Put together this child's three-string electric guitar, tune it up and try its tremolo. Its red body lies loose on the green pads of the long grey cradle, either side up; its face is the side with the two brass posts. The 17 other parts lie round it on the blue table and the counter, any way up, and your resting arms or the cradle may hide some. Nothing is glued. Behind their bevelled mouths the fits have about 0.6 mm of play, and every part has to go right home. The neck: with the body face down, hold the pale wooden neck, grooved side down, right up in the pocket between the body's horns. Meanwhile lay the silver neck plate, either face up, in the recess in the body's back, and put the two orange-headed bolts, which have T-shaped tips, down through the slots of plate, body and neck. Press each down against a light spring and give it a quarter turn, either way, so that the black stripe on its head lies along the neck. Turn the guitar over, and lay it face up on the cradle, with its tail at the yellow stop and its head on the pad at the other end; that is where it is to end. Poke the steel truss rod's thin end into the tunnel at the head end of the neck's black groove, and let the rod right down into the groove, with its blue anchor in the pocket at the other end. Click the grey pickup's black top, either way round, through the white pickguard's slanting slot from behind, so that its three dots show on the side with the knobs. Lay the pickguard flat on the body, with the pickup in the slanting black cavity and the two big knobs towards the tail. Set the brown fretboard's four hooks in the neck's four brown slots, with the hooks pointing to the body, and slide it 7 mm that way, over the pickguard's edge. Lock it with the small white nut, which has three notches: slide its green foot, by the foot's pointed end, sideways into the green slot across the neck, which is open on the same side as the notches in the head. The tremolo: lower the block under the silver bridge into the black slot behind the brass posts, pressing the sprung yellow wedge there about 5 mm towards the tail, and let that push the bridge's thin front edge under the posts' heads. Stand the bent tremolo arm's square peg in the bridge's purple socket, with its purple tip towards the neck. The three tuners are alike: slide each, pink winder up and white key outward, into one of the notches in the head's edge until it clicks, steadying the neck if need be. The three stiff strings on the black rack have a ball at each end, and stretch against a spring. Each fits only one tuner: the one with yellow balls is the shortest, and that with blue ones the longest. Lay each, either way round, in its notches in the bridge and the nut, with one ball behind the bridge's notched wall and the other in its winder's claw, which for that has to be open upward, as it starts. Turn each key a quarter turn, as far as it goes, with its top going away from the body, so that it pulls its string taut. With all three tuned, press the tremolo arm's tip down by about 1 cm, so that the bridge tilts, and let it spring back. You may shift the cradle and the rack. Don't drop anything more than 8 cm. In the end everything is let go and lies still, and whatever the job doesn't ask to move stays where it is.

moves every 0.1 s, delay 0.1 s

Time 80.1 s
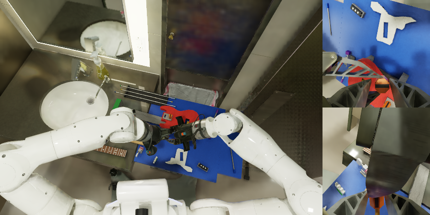C563 R509719322427568504477469592015e603651254 L508718322548587514413549496025e402637277

L500501500500499501474
L500500500500500500486
L500499500500500500486
L500500500500500500486
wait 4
R500499500500500500515
R500499500500500500515
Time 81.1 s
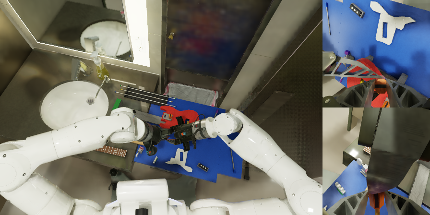C563 R509719322427568504477470592016e603651254 L508718322547587514413548495015e402637277

R500500501500500500511
hold
hold
hold
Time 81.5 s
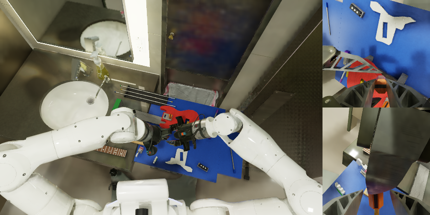C563 R509719322427568504477469592028e604651254 L508718322547587514413548495015e402637277

hold
R508492499
R516485498
R520480501
R520480501
R512488501
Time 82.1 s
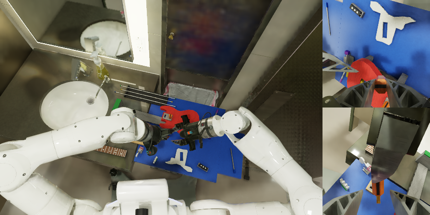C563 R515713322427569504476470592028e605653251 L508718322547587514413548495015e402637277

R504496501
hold
hold
hold
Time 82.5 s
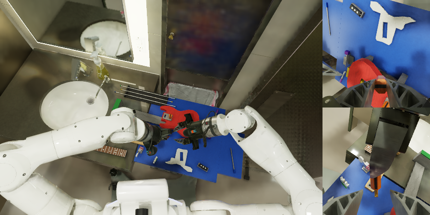C563 R517711322427568504477469592028e606654248 L508718322547587514413548495015e402637278

R514505494501501495500 L500500505497496500490
R527509489501502489500 L501500511494492501490
R531509487502502488500 L500501515493490501490
R519505492502501493500 L500500511495493500490
R519505491501501493500 L500500511495493501490
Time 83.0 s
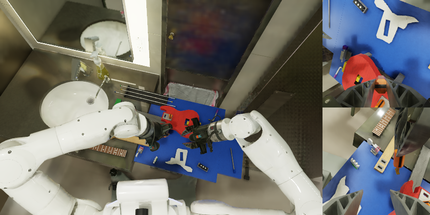C563 R527714318437577507475471593028e607655242 L509718325545588512413547483015e405636280

R528509488501502489500 L500501512494491501490
R532510487502502487500 L500501515493490501490
R520506492502501492500 L500501510495493501490
R506501497 L501501514494491501490
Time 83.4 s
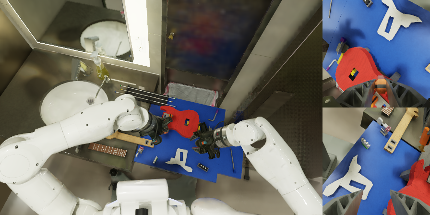C563 R537718314448585510474473593028e605653235 L509718330543590510416544469015e409636283

L501502519491486502490
L500504523490483502490
L501504523490483502490
L501507523490484503490
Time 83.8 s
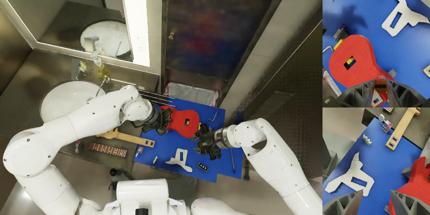C563 R538718314449585510474473593028e605653233 L509719337539592506423537448015e415637287

L501508524490484503490e519512519
Re496493499 L500510524491483503490e518514519
Re496493499 L502511523491483502490
L503513521491483503490
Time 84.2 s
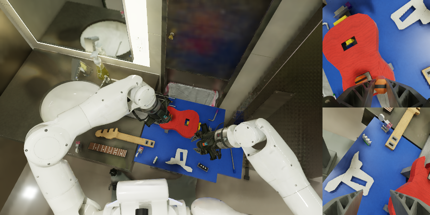C563 R538718314449586511473473592028e604651233 L509723346534594502437524427015e424641294

L501515523491483504490
L501515521492485503490
L500513519493487503490
L500511515495489503490
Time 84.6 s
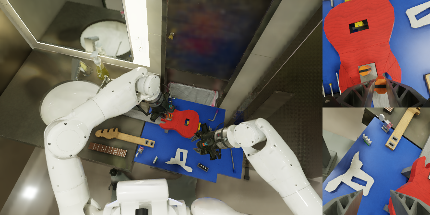C563 R538718314449586511473473592028e604651233 L510729354529596497454512412015e433645299

L500505509497493501490
L500504506497495501490
Re497494499 L500505507497495501490
Re496494499 L501506506498495501490
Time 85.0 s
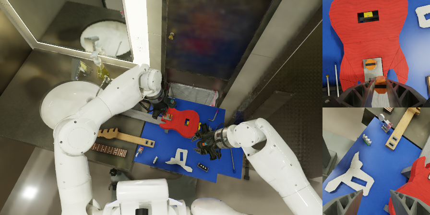C563 R538718314449585511473473592028e604651233 L510732358527596496463506407015e437649302

L499505506498495501490
L500505505498496501490
L500505505498496501490
L501504504498496501490
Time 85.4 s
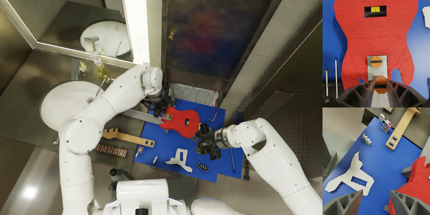C563 R538718314449586511473473592028e603650233 L510734360526596495469504405015e440651303

L500504504498496501490
L500502502
hold
hold
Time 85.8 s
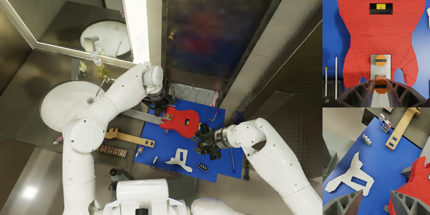C563 R538718314449586511473473592028e603649233 L510735362525597494473502404015e442652304

hold
L500503499
L500506500499501500490
L500508500
L500509501
L500505501
